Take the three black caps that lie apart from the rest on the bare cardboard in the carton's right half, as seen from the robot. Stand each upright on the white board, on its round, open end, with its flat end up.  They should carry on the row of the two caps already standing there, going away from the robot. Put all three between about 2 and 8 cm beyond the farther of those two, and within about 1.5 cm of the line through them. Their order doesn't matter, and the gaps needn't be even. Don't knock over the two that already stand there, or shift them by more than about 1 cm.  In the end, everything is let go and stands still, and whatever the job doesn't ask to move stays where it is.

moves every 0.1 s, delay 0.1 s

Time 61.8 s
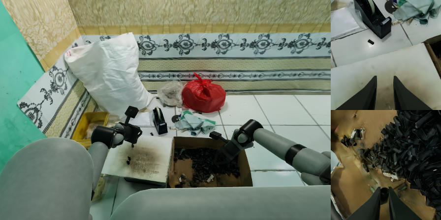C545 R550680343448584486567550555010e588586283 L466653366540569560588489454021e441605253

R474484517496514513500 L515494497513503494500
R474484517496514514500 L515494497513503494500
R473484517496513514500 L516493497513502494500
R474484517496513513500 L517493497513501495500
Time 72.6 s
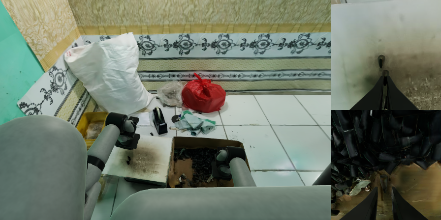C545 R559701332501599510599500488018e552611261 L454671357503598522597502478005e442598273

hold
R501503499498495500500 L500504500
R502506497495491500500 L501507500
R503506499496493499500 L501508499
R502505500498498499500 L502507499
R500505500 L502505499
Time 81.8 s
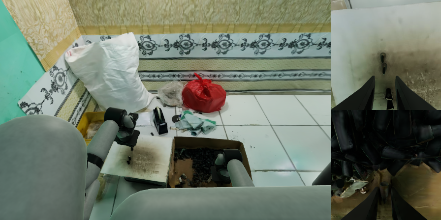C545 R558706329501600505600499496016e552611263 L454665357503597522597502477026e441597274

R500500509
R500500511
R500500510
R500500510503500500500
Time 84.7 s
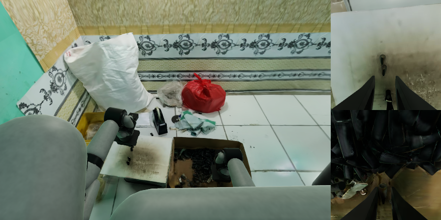C545 R559705331501600507600499495017e552611263 L454665357503597522597502477026e441597274

R499499505
R499500507
R500500505
R499500503
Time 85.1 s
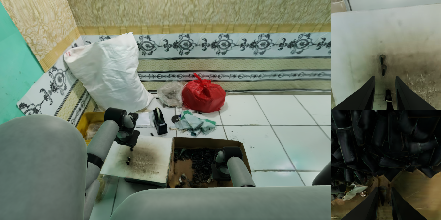C545 R559705332501600506600499496017e553610264 L454665357503597522597502477026e441597274

hold
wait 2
R498501501
R497501501
R497502500
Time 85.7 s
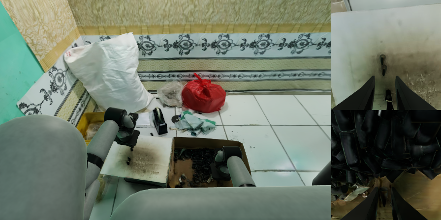C545 R558705332501600506600500496017e552610265 L454665357503597522597502477026e441597274

R499503500
R500505499
R501505500
R501504502
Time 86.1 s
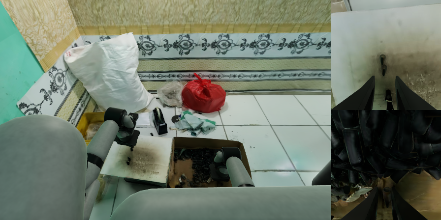C545 R557706332500600506600500495017e552610265 L454665357503597522597502477026e441597274

R501503503
R501502503
R501502502
R501501502
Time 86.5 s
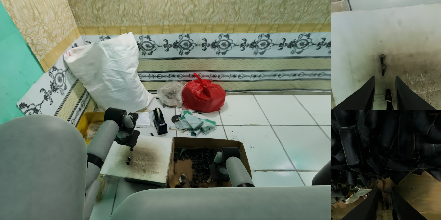C545 R557706332500600505600500495017e552610266 L454665357503597522597502477026e441597274

R501501502
R501501503
R501501503
R501501502
R501501502
R501502502
R501501503
R501501502
R501502502
R501501502
R501501502501500500495
R502501502501500500495
R502501501501500500493
R501501501
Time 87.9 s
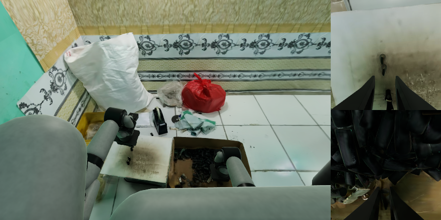C545 R558706332500600505600500495010e552610266 L454665357503597522597502477026e441597274

R500501502
R500501502
R500501502
R500501502
R500501502
R499500503
R499500502
R500501502
hold
R500501502
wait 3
R499501502
R499501502
hold
hold
R500499501
R500498501
R501495501
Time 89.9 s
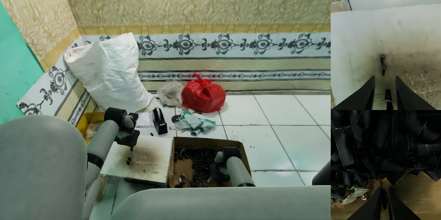C545 R558706333500600506600500495009e552610266 L454665357503597522597502477026e441597274

R501493499
R500496496
R500500495
R500502494
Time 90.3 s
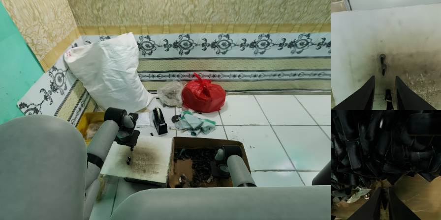C545 R558704334500600508600500495009e552610265 L454665357503597522597502477026e441597274

R500501496
R500501496
R501501498
hold
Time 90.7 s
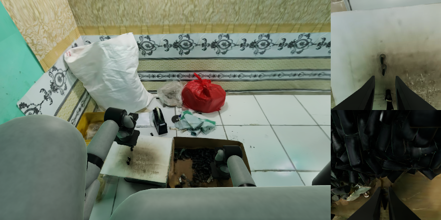C545 R558704333500600507600500495009e552610264 L454665357503597522597502477026e441597274

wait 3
R500495499
R500489499
R500480500
R500475498
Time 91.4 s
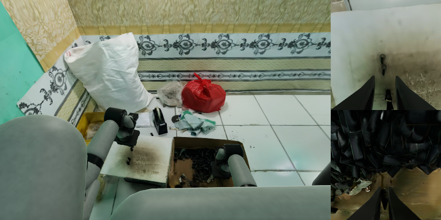C545 R558699333499600506600501495009e553611262 L454665357503597522597502477026e441598273

R500480507504500506500 L508498503507501496493
R500487516507501512500 L515495507514501493493
R502488521508502514500 L519495506516501491495
R503486523509503514500 L519499503515501490500
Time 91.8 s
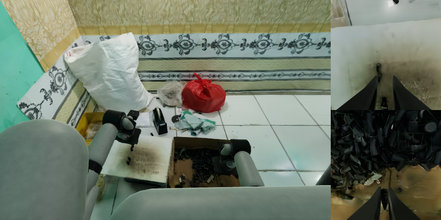C545 R556693335485598511599516494009e557611260 L459662361510592537597499476020e440600267

R499482529510503515500 L520496505515502489500
R498482529508502516500 L521495505515502489500
R496483528507502516500 L522494505515502489500
R496482529506503516500 L522494505514502488500
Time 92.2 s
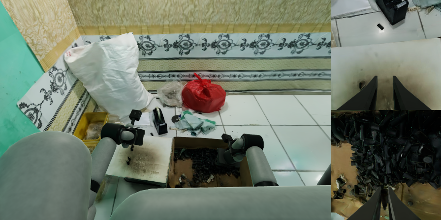C545 R554685346463590523592539494009e561610263 L467659364524579557596491473020e441604258

R492481528505504516500 L522493505514502488500
R490480530505504516500 L522492506514502488500
R486479531504504516500 L523492505513502488500
R482478531502505516500 L523492505513501488500
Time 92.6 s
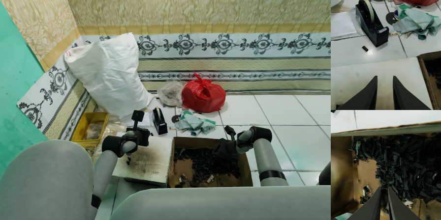C545 R550678356445579528580559491009e563607271 L476655367537560571593481468020e443606252

R487483523502503511500 L516496503508500492500
R486483521501503510500e500492517 L515498502507501492500
R482482522499505512500 L519493505510501490500
R485486519498505510500 L519495502508501491500
